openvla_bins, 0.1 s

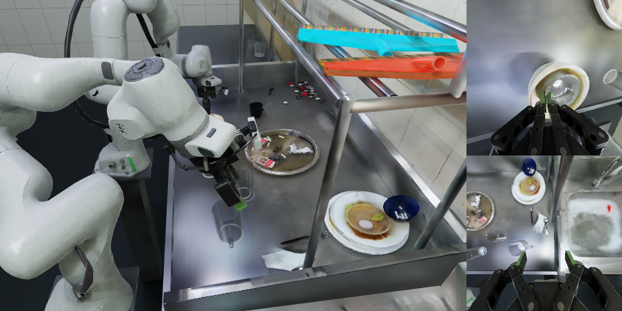R 14 84 701, 47 65 60, 15 61 -78, 87. L -125 -183 1536, 8 91 41, 12 40 -91, 7. Camera 850, 1 -79 -61

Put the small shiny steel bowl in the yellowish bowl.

128 128 128 128 128 128 254 128 128 128 128 128 128 6
